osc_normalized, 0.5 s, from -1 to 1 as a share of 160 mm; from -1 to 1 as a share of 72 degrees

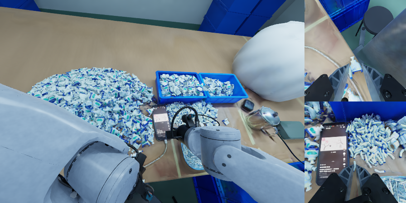R 249 -212 12, 41 -2 -91, -7 -100 -1, 4. L 96 -26 12, -19 -24 -95, -80 59 1, 31. Camera 152 -21 470, 47 -20 -86, -15 -98 15

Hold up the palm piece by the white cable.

[-0.006, -0.002, 0.065, 0.000, 0.001, 0.000, 1.00, 0.015, 0.009, 0.070, 0.003, -0.002, -0.002, 1.00]
